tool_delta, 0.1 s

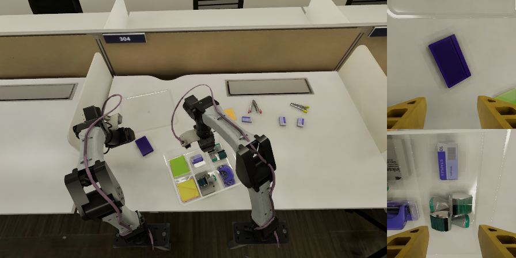R 30 782 423, 2 100 -1, -35 2 94, 43. L -299 773 442, 25 88 40, 93 -34 15, 44. Camera 915, -2 84 54, 100 2 0

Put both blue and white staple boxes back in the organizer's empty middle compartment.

R499494487499501499501 L500500500500500500501
